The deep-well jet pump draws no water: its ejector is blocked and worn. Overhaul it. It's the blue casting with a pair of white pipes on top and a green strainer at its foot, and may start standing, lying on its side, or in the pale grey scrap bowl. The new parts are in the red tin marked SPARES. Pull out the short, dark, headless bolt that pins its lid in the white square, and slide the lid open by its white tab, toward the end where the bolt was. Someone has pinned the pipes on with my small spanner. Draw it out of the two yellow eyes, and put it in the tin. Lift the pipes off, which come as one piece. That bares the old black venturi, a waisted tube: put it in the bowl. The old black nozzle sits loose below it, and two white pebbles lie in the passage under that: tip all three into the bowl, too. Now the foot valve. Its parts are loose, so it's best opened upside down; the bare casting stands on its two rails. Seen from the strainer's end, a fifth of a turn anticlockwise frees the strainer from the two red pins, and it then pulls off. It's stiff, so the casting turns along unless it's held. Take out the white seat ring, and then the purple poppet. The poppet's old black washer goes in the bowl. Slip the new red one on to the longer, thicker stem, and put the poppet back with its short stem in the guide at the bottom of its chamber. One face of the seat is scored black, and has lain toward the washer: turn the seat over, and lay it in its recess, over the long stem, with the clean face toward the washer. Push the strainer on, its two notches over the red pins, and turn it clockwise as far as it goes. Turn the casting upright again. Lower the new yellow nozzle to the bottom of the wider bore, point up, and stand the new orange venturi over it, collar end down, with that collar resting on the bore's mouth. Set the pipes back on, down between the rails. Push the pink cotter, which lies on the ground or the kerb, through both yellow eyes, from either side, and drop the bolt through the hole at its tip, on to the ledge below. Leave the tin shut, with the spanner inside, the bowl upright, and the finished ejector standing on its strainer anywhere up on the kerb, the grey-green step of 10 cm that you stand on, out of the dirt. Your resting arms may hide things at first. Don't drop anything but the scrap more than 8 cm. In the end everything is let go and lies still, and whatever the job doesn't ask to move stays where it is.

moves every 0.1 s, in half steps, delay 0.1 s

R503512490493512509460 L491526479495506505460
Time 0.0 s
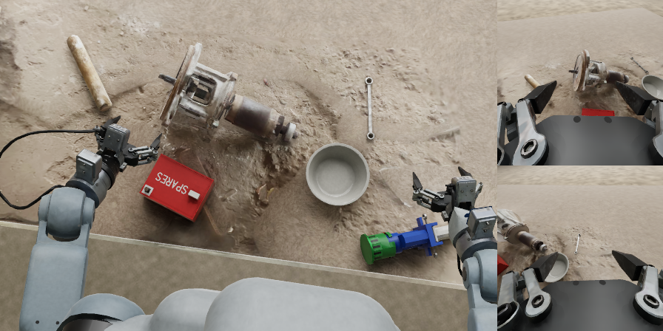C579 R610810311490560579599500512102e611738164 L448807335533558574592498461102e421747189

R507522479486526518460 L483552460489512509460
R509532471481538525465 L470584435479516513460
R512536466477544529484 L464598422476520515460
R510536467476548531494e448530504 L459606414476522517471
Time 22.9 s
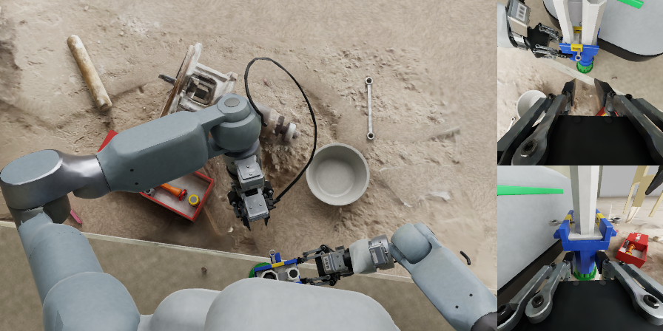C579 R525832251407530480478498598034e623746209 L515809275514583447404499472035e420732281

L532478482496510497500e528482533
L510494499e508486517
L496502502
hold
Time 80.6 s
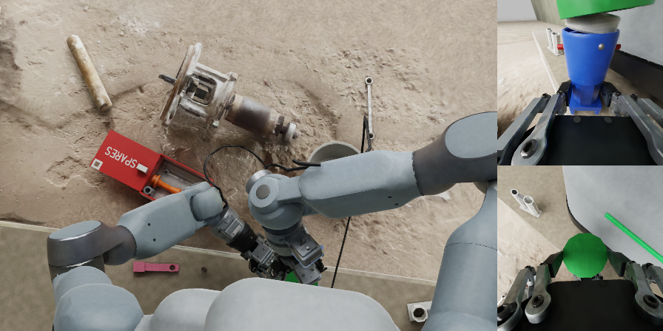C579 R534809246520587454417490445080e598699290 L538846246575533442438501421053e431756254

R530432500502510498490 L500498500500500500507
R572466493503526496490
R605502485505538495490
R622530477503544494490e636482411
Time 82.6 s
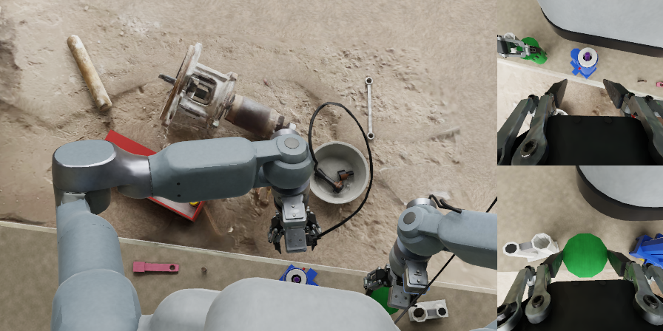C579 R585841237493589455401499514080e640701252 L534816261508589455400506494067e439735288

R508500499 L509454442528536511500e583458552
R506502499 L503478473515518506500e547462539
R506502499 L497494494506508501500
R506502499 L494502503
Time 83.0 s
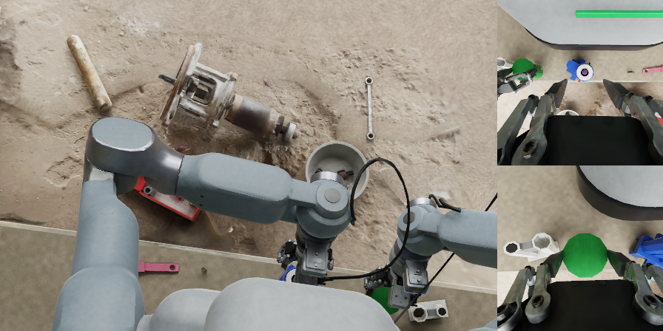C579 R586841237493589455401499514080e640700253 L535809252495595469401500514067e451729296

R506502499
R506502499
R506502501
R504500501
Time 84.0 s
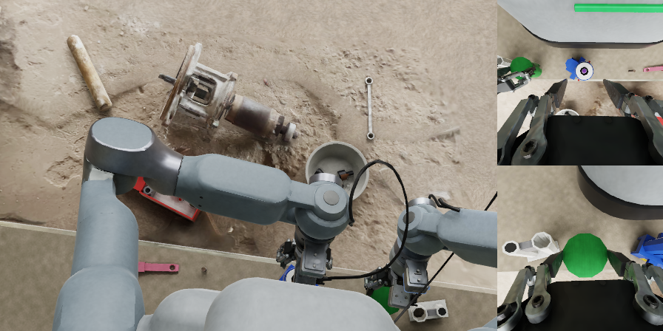C579 R586843237493589454401499513080e639701254 L535812252496595470401500514067e451729296

R504524501 L493574479496500500500e513494506
R500512502500502500522 L491558491
R500504500500502500522 L493540493
R498502500500500500520e494494515 L499520492
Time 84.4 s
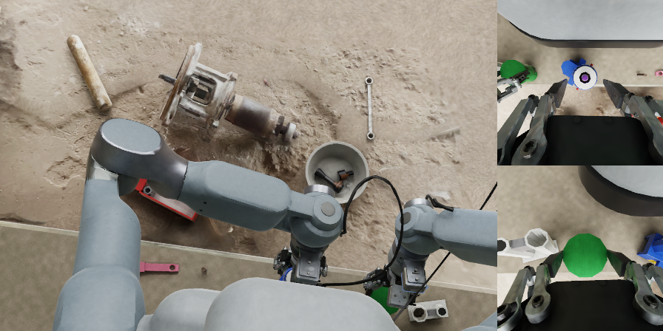C579 R587847236493588453401500513081e637704256 L534823249496595469401501514067e452730295

R500502500500500500507e492494517 L499512494e509486511
L500506498500500498460e508482513
L499502504502500500460
L498500502500500500460
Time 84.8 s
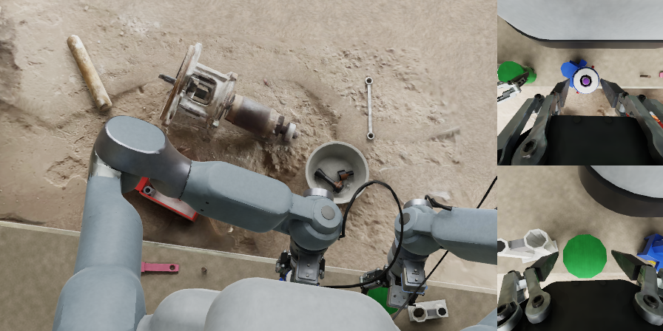C579 R586847236493588453401499513100e636704258 L535826248497595468401501514057e454729296

L500502500500500500460
L500502500500500500460
L500502500500500500460
hold
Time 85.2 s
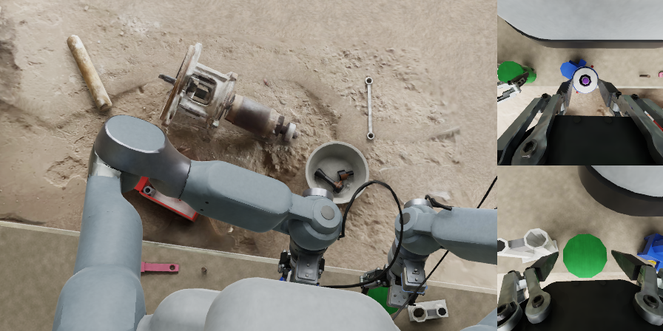C579 R587847236493588453401499513100e636704258 L534826248497595469401501514045e454728297

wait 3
L500484500
L500464500
L500452500
L504450501e503464524
R500472516 L497432506492494497490e479452527
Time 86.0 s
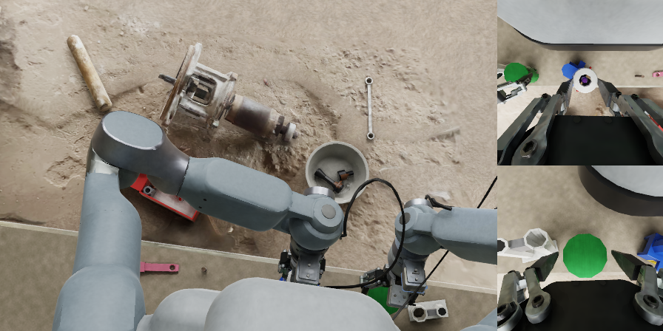C579 R587847236493588453401499513100e637703257 L534820248496595468401501514045e452726298

R502442530e512452503 L492414513485490494490
R469418540511504525461 L481412526472476485490
R440406536522510546461 L475414527461468481490
R427402527525514553470 L468422536457462481490e363462468
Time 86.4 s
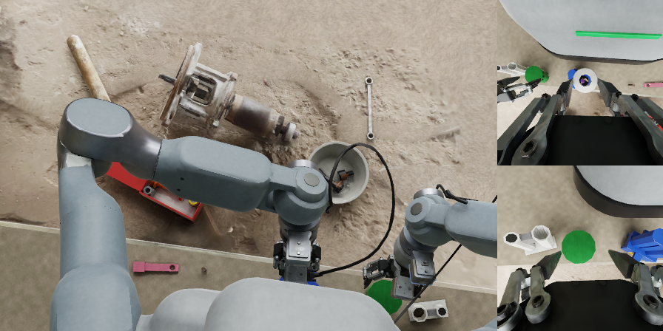C579 R585838242487589456401493514092e640696255 L532806248504590456400507505045e443719300

R417402528525512557489 L474420531455464479490e382464460
R417404528525512557500 L468424538457464481490
R421406528525514557500 L469426540458462483490
R423406528525514555500 L468426536457464481490
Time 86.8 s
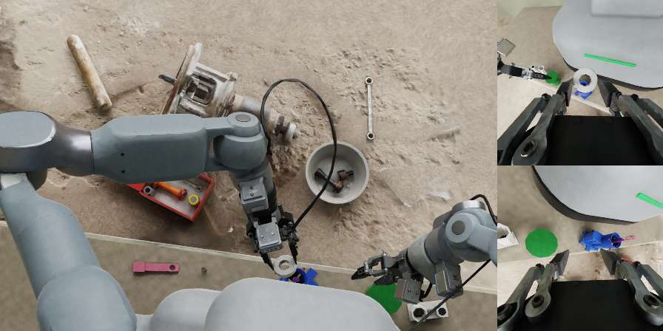C579 R567816249444580477417447518062e652686229 L525787255532566432406517472045e416712291

R427408525525514555500e508488447 L466426536457464481490
R425406525525512555500 L466426536456464483490
R428410521523512556500 L466426534456464483490
R428412523523512556500 L466428534456464483490
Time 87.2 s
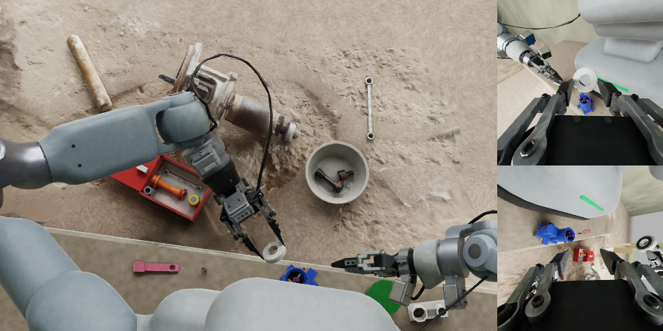C579 R553798254418557495443419512062e654684219 L520773260555540426417516447045e402709281

R430416521523512554500 L464430533456464483490
R428414521525512553500 L469442528464470484490
R428416519523512556500 L472454522470476488490
R428416519523512556500e478574547 L485474512485488494490
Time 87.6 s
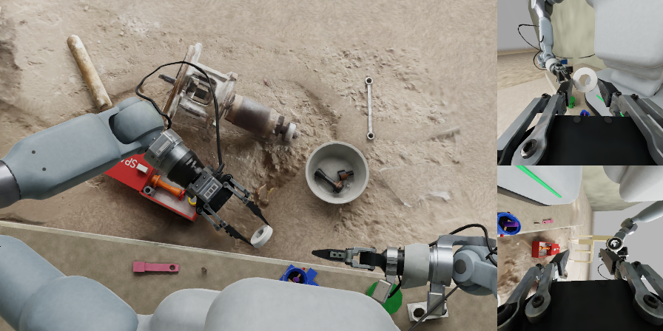C579 R536776261402513513487401496062e652691225 L513757268577507436436504423045e392706270

R428416521523512554500e469586546 L495494505
R438428520520510546500 L500496502
R449442514517508538500 L500496500e499508492
R475472507509504521500 L500496500e499508492
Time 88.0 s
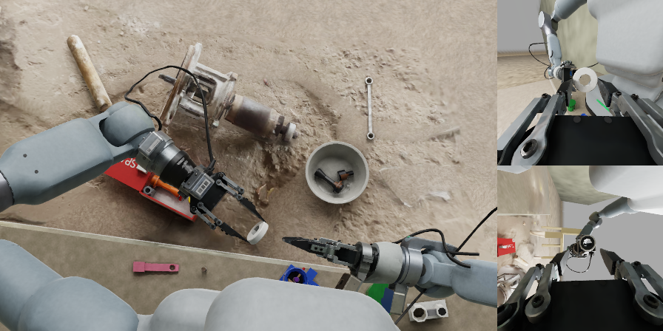C579 R523760266405475519521404480062e647705235 L511755268579504438438502421045e391705268

R490494499501500506500 L500496500
L500496500
hold
hold
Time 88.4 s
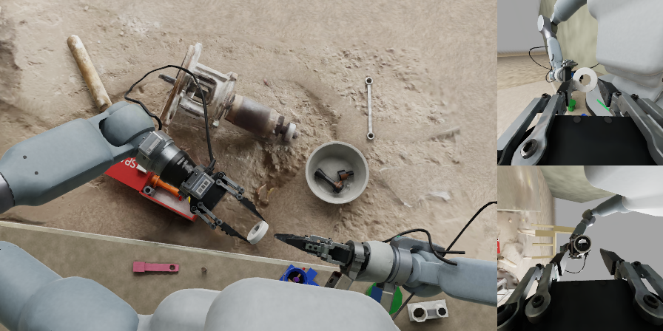C579 R521757266407469520527406478062e644710238 L512755268579504438438502421045e391706267

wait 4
R474494505
R449486510502500502500
R448480506
R462484505
R478492503
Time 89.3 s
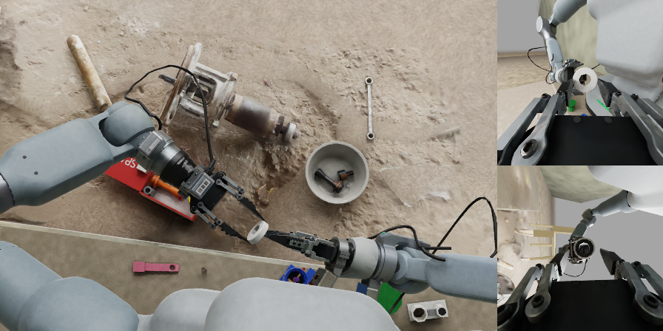C579 R513756268407468519527406477062e642712241 L512755268579504438438502421045e391706267

R488494501
R496498502
hold
R498498500500500500460
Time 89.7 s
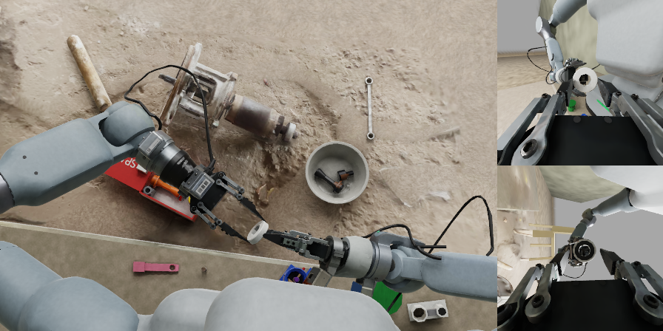C579 R511755268407468519527407477062e641712242 L512755268579504438438502421045e391706267

R498500500500500500460
R498500500500500500460
R500500500500500500460
R500500500500500500460
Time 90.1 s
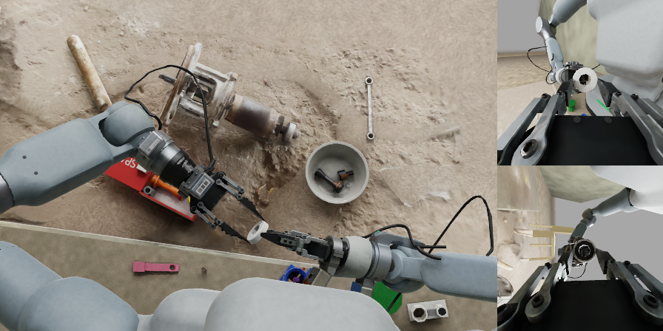C579 R511755268407468519527406478045e641712242 L511755268579504438438502421045e390706267

R500500500502500500460
hold
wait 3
L500500500500500500515
L500500500500500500515
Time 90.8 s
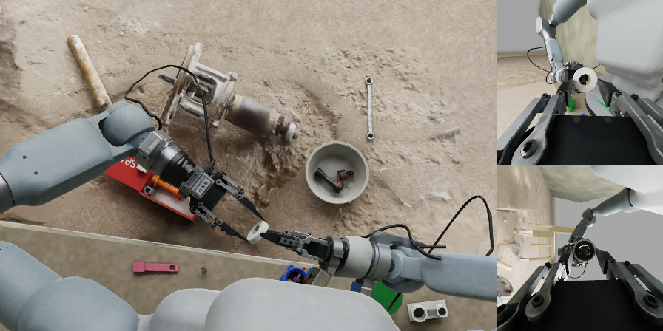C579 R510755268407468519527407477045e641712242 L511755268579504438438502421045e390706267

L500500500500500500514
L500500500500500500505
hold
hold
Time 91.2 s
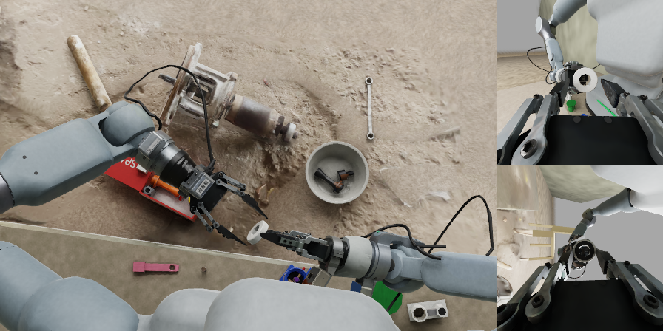C579 R510755268407468519527407477045e642712241 L511755268579504438438502421059e390706267

hold
R522500483 L480500517
R546502464 L458498533
R565542472478506489490 L466530534508508513468
R569576488461512479490 L484560520515518524468
R567600504450516472490 L525582491522530534477
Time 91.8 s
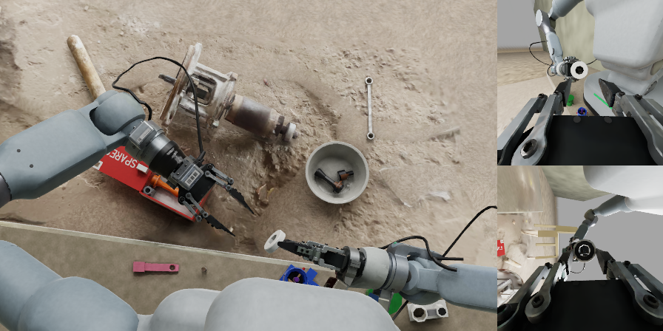C579 R520760264406475524522404484045e646708235 L506759272575510435434500425042e392706269

R560610517444518471490 L549600470527536541494
R557610519444518469490e520470447 L565600456533536540500
R557610517444518469490e516472450 L563604454539534538500
R558606509446518470490 L559602455544530531500
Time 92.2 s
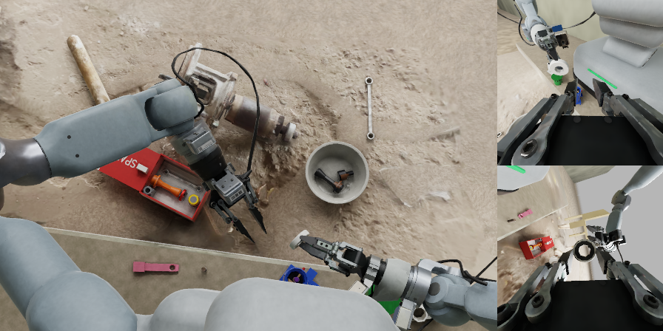C579 R531780267408505538502402517045e650702226 L513777268554540426421494439028e402709281

R554606499446516470490 L561598454550528526500
R553606485444518469490 L557594453555526521500
R550604478446518470490 L556588451556526515500
R548604462446516470490 L543574454546522513500
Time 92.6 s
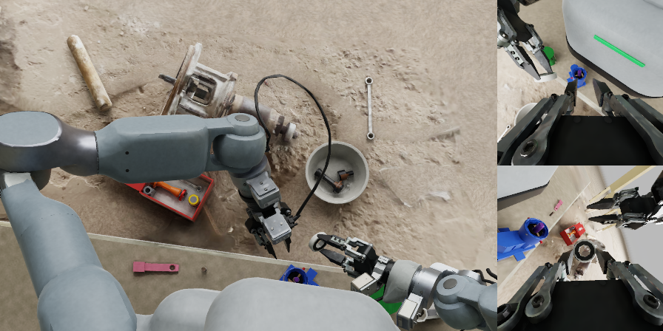C579 R544804268419542541486418556045e652697221 L525800261529575440412496452028e419713293

R549608454446516470490e498510496 L535560459538518512500
R545606440444516471490e494520503 L520534479521510506500
R544606434446518470490 L506508485e512512499
R546608430446516470490 Le495508495
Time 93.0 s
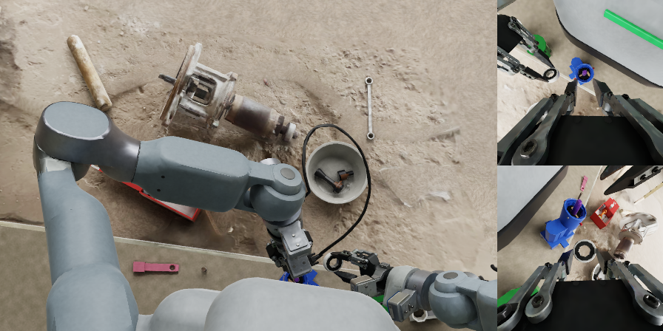C579 R555830257439575524481456588045e651699222 L533812254517590460407501463028e434718298

R546608428446516470490
R541594443454514473490
R534578451463510478490
R521544473480506488490e487528508
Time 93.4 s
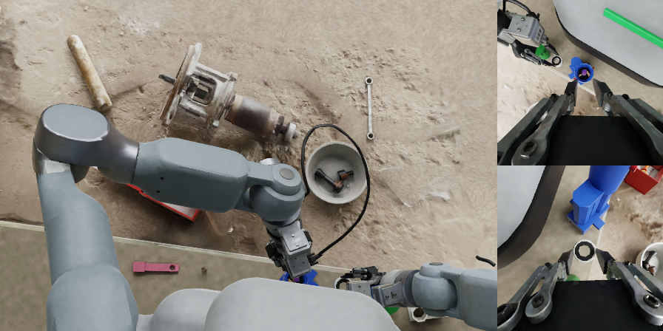C579 R563848245455589502486490598045e648707229 L532812254517590460407501463028e434718298

R509514493494502497490e497512492
R504500498
R502500498
R501500496
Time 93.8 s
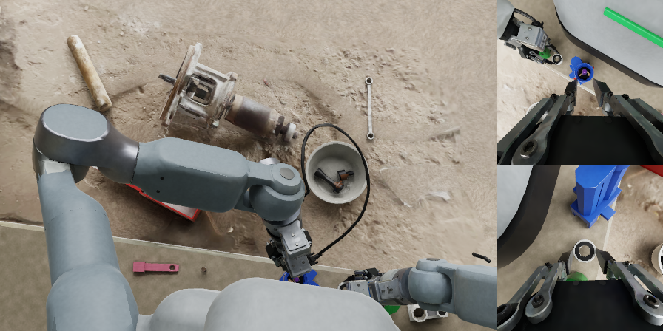C579 R566853242459591496488499599045e646710230 L532812254517590460407501463028e434718298

hold
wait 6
R500516498 L505520489
R500532498 L507542479502498498500
R500532498 L508554469
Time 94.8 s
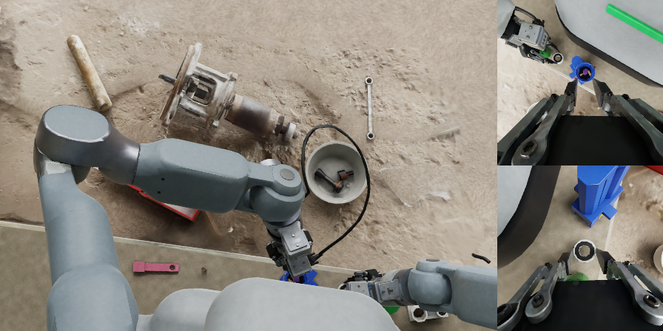C579 R566855242459591495488500599045e646711230 L533815254518590461407502462028e434720297

R502524500 L506554467502498498500
R500512502500500500516 L507542477
R502506504500500498516 L502530480
R502502504500500498514 L503516492
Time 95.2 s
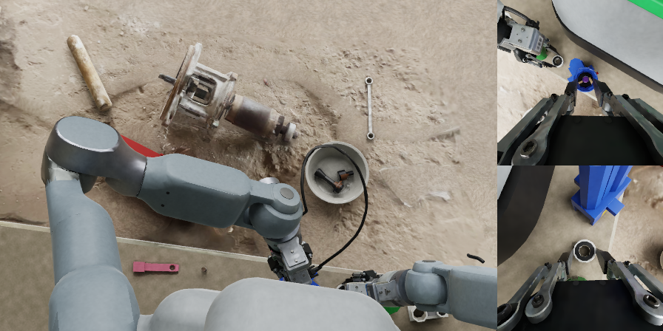C579 R566859241459591495487500599050e644714232 L535824249520590462408504461028e436725295

R500500502500500500505 L501508496
L502504498500500500471
L501502496500502500471
L500500496500502500482
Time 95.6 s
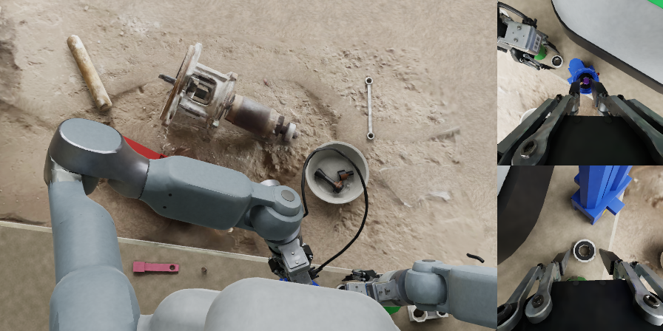C579 R566859241459591495487500599059e644714232 L535825248520591462408504461015e436726294

L500500498500500500488
L500500498500500500488
L500500498500500500488
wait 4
R510476503 L500480498
R521450504 L500460498
R525434505 L502448500
